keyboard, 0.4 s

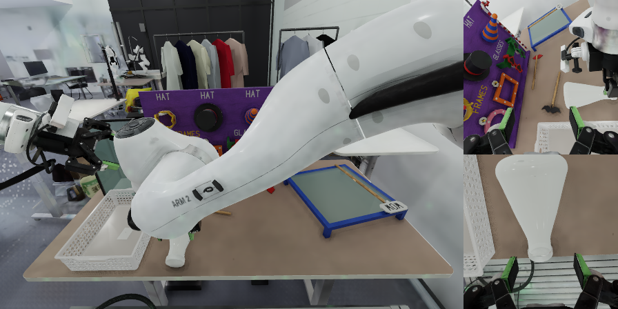R -166 456 379, 0 98 17, 100 0 0, 76. L -302 250 481, 79 52 33, 6 47 -88, 76. Camera 558, -2 48 88, 100 4 0

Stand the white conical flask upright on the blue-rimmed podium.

R> a9 f4 s2 j1 L> f1 s7 k2 l2 x1
